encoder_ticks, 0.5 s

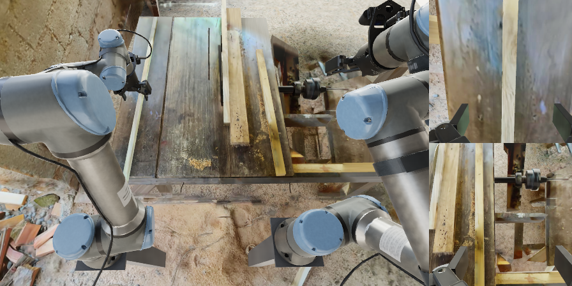R joints -73 -53 -111 -78 81 15, 369 -400 424, 49 -2 -87, -2 -100 1, 87. L joints -82 -110 -106 -54 90 8, 574 279 62, 0 -1 -100, -1 -100 1, 88. Camera -105 -40 919, 47 -1 -88, -2 -100 1
1217,1443,785,1165,2971,2214,87,1119,792,840,1438,3072,2141,88

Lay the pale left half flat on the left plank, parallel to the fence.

1217,1443,785,1165,2971,2214,87,1119,835,875,1363,3072,2141,88
